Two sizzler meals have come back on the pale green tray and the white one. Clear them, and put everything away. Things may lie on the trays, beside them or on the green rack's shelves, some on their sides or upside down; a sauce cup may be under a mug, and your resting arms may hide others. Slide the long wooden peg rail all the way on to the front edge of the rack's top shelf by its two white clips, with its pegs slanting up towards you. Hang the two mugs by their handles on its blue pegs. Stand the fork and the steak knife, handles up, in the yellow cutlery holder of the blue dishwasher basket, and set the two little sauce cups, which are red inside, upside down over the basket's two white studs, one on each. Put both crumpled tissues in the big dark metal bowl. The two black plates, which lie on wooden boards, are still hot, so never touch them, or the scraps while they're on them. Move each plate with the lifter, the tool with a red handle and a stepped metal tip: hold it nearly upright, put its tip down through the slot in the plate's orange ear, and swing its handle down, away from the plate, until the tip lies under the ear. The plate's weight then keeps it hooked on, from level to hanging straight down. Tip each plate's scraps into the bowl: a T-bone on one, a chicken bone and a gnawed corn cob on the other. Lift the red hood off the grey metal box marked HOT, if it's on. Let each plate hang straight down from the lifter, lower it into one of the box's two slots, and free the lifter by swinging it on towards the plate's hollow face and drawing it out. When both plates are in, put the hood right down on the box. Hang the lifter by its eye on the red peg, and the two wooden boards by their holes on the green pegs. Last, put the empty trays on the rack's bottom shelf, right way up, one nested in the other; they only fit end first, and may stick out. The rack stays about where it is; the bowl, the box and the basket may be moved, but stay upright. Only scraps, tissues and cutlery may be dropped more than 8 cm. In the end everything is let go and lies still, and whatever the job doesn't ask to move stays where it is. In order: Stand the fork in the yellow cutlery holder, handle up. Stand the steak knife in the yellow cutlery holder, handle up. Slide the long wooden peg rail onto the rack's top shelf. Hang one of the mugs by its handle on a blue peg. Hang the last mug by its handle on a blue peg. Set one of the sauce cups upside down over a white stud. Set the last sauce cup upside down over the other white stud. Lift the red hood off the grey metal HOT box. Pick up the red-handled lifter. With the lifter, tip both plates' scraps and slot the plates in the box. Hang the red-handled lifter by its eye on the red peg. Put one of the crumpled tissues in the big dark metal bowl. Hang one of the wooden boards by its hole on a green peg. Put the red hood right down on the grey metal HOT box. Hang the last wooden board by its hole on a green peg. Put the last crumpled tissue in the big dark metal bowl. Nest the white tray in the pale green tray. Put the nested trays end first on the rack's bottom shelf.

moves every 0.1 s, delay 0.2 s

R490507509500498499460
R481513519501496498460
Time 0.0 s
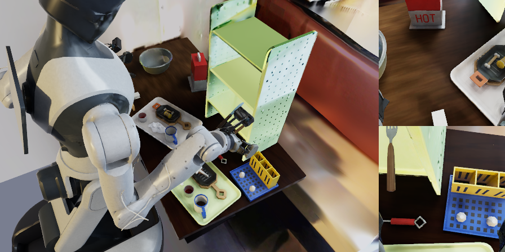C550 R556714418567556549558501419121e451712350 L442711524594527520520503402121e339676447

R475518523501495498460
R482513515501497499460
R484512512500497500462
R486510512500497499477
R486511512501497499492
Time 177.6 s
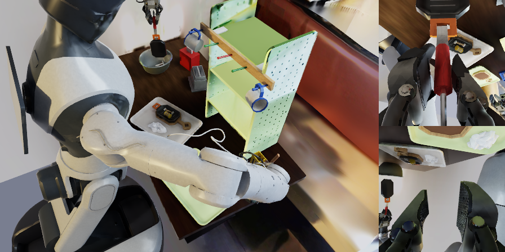C550 R530733393448566555435511425030e516634331 L460687575504597476599494490015e420601526

L514497492504519499490e504496495
L513499493504519499490
L515499492504520498490
L513499492504520499490
L513499492505519500490
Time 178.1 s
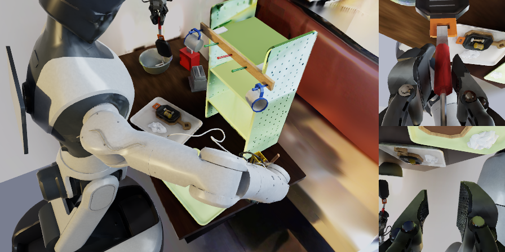C550 R530733393448566555435511425030e516634331 L467686572499598483590493456015e423598523

L513500493505519500490
L513500493504520500490
L512500493504519501490
L511500493505519501490
L511500494505520501490
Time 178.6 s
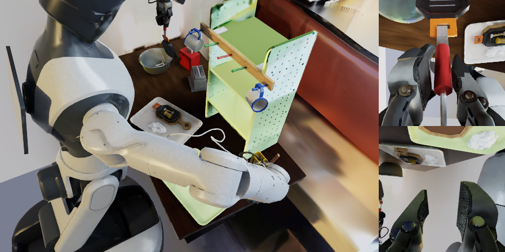C550 R530733393448566555435511425030e516634331 L473686569495599492569497428015e427596519

L510500494504520501490
L510500494504519501490
L510500494504519501490
L510499495504519501490
L509499495504519501490
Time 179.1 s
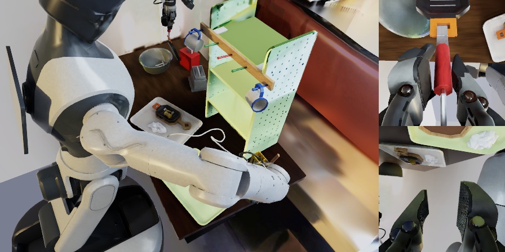C550 R530733393448566555435511425030e516634331 L478686566492600502540505408015e430594515

L508499496504520501490
L508500496504520502490
L507500496504519502490
L507500496503519502490
L506499496503519502490
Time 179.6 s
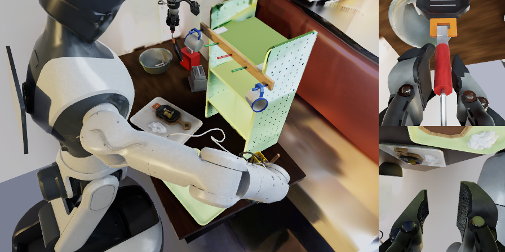C550 R530733393448566555435511425030e516634331 L482686565492599512505512401015e432592511

L506499497503519502490
L505499497503520502490
L505500498503520502490
L504500497502519502490
L503500497502519502490e490498506
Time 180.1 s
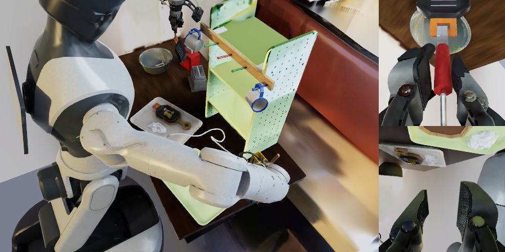C550 R530733393448566555435511425030e516634331 L486686564495598520470517406015e433590509

L503499498502520502490e487498509
L503500498500519501490
L502500499500519501490
L501500500501519501490
L501500499501519501490
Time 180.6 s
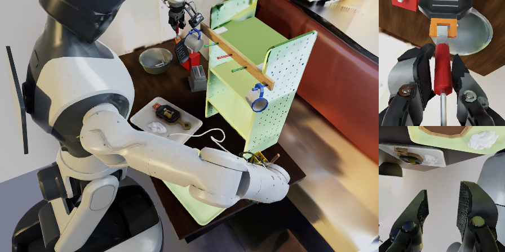C550 R530733393448566555435511425030e516634331 L487686564499597524438519424015e428589511

L501500498500519501490
L502500498500520501490
L503499499501520500490
L504499498501519500490
L504499497501519501490e495498500
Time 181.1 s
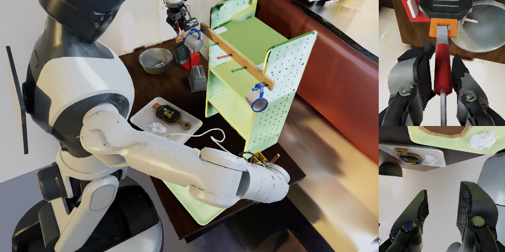C550 R530733393448566555435511425030e516634331 L488686564506596526415519451015e422589516

L505500497501519501490e500495496
L503499501503519501490
L504499500503519501490
L506499497502519501490e502495494
L508499497502519501490e507493489
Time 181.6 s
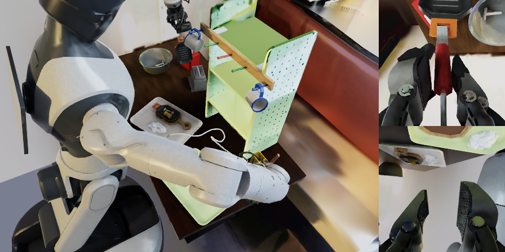C550 R530733393448566555435511425030e516634331 L491686564514596525403518485015e418589518

L504499500504519502490
L505499500504518502490
L507499498503518502490
L509498498503519501490
L509499498503519502490
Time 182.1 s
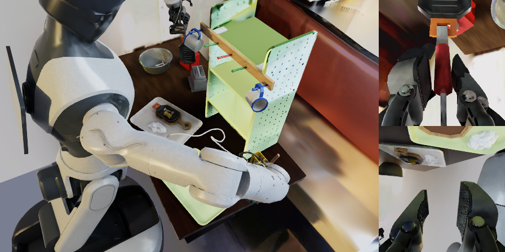C550 R530733393448566555435511425030e516634331 L496686562522595523404517520015e419588516

L509499498504519502490e509499493
L510499498504519502490
L510499498504518503490
L512498498504518503490
L513498497504519503490
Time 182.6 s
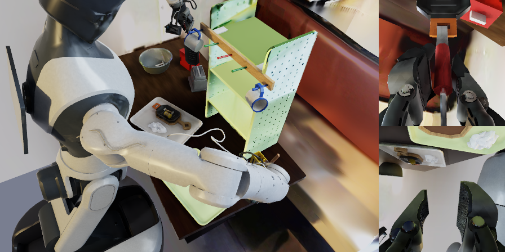C550 R530733393448566555435511425030e516634331 L502685560527594519417513554015e422588514

L514498496503519503490
L514499496503518503490
L515499496504518503490
L516499495504519503490
L516499495503519503490
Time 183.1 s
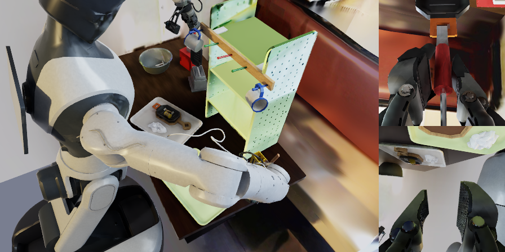C550 R530733393448566555435511425030e516634331 L509684558529595515440506580015e428590513

L515502496503519504490
L514503496503517504490
L509503497502510502490
L506505499501506501490
L505506499501506501490
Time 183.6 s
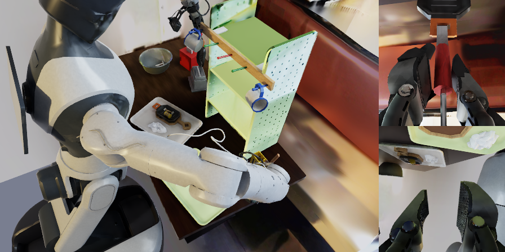C550 R530733393448566555435511425030e516634331 L516684555528596510468500595015e434594512

L505507498501506502490
L504506498501505501490
L504505499501504501490
L503505499500505501490
L504505499500505501490
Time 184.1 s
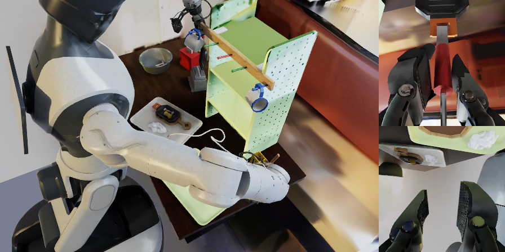C550 R530733393448566555435511425030e516634331 L519687554527596508478498597015e437597512

L502504500
hold
hold
hold
hold
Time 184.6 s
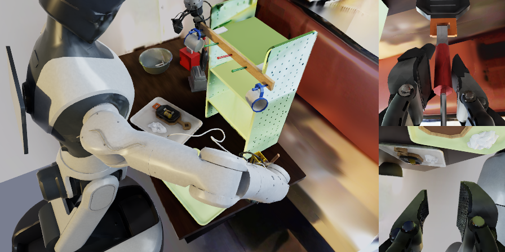C550 R530733393448566555435511425030e516634331 L520689554527596507482498598015e438599513

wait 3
L499503500500499501490
L499507501500498501490
L499510501
L500511500
L499512500
L499512500
L494510501501500497490
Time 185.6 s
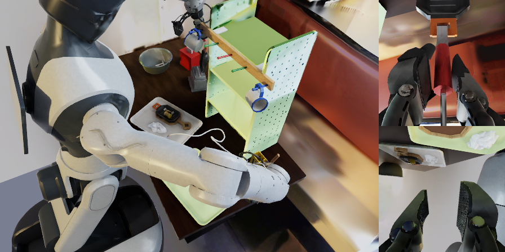C550 R530733393448566555435511425030e516634331 L520692554526596507481498598015e439600513

L489509501502500492490
L484508500501499490490
L483508499501499491490
L483512499501499490490
L482515499502499489490
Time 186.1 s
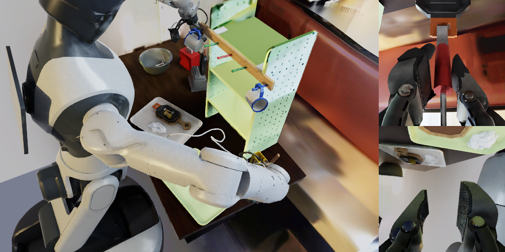C550 R530733393448566555435511425030e516634331 L517697554538592509481498598015e434597515

L483521499501499491490
L487523498501500492490
L490525499501500491490
L490527499500500492490
L491525500500499494490
